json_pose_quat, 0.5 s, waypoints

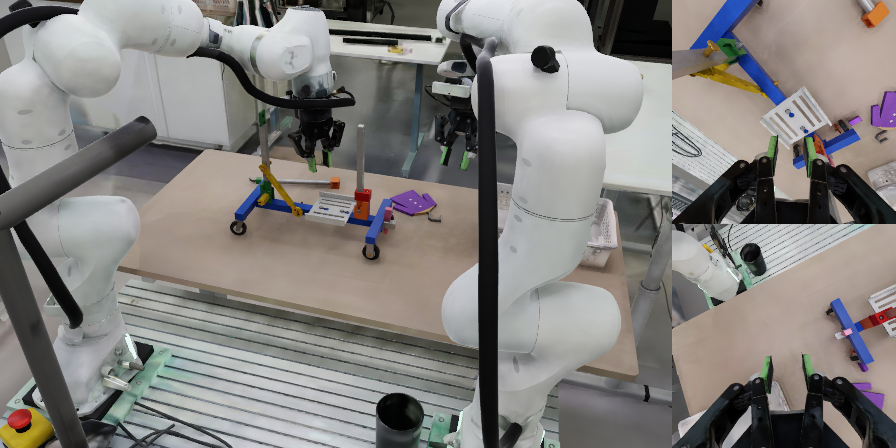R 423 -242 236, -52 12 -85, 36 93 -9, 37. L 432 62 181, -4 -8 -100, 77 -64 2, 30. Camera -731 -326 829, 80 24 -55, 29 -96 0
{"right": {"position": [0.423, -0.242, 0.236], "rotation": [0.277, -0.190, -0.942, -0.009], "gripper": 0.037}, "left": {"position": [0.432, 0.062, 0.181], "rotation": [0.027, 0.906, 0.422, -0.034], "gripper": 0.030}}

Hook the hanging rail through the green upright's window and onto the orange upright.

{"right": {"position": [0.423, -0.239, 0.232], "rotation": [0.281, -0.189, -0.941, -0.006]}, "left": {"position": [0.460, 0.077, 0.182], "rotation": [0.031, 0.966, 0.255, -0.043]}}
